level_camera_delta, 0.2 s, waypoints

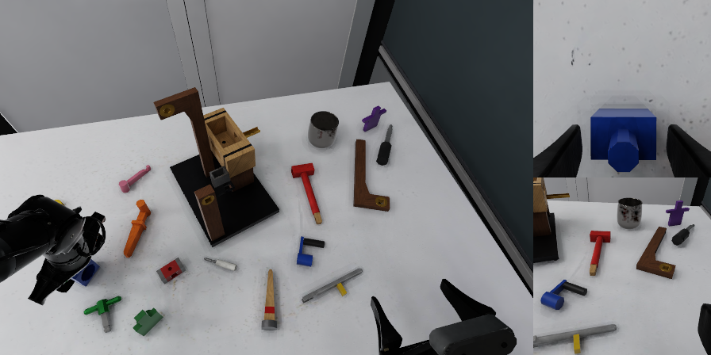R 212 486 132, -20 33 92, 97 -4 23, 104. L -357 591 221, -32 94 11, 34 1 94, 58. Camera 646, 0 81 58, 100 0 0

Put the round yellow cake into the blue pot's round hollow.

L483451502500498502495
